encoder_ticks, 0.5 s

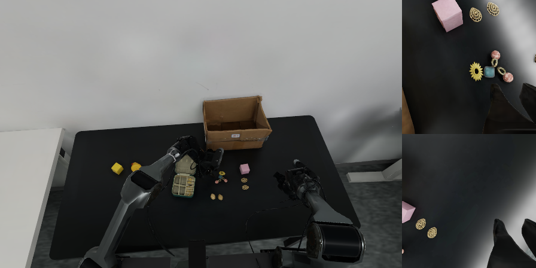R joints -7 81 -37 -16 40 56, 238 -369 139, 15 -21 -97, -80 -61 1, 26. L joints -32 147 -119 -36 62 93, 369 -91 57, -18 -48 -85, -93 36 0, 27. Camera -80 -5 1050, 55 -4 -83, -5 -100 1
1964,2970,1628,1866,2506,2687,26,1682,3724,699,1637,2758,3111,27

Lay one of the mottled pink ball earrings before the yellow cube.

1964,2970,1628,1866,2506,2687,25,1659,3778,628,1626,2763,3108,28
